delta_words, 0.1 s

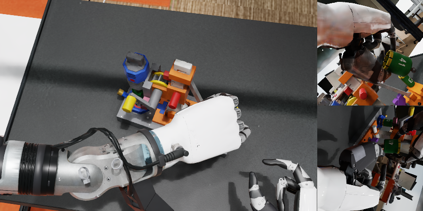R 157 605 160, -67 -3 74, 72 -25 64, 22, tips 10 86 182, 0 123 182, -11 82 116, -28 85 117, -46 87 119. L 99 606 231, 27 81 52, -95 31 -1, 39, tips 6 -73 186, -4 -131 182, -16 -84 118, -33 -83 117, -51 -87 118. Camera 765, 0 91 41, 100 0 0

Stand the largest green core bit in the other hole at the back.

R right 0 tipaway 0 open 8t500501500i500499500 L right 9 down 19 away 13 tipaway 7 cw 3 tipleft 8 close 39t500500500i500500500m500500500
